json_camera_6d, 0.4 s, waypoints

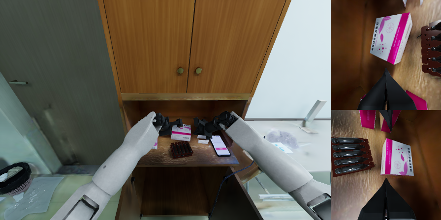R 181 143 757, -61 45 65, 10 -77 63, 0. L 20 121 775, 31 35 88, 12 91 -40, 0. Base. Camera 582, 0 -86 -51
{"right": {"position": [0.181, 0.143, 0.757], "rotation": [-0.784, -0.454, -0.423, 0.101, -0.766, 0.635], "gripper": 0.000}, "left": {"position": [0.020, 0.121, 0.775], "rotation": [0.942, -0.234, -0.242, 0.122, 0.907, -0.403], "gripper": 0.000}, "base": [0.000, 0.000, 0.000]}

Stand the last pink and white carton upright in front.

{"right": {"position": [0.186, 0.143, 0.760], "rotation": [-0.787, -0.439, -0.433, 0.087, -0.774, 0.627], "gripper": 0.000}, "left": {"position": [0.019, 0.122, 0.778], "rotation": [0.945, -0.228, -0.235, 0.118, 0.907, -0.404], "gripper": 0.000}, "base": [0.000, 0.000, 0.000]}
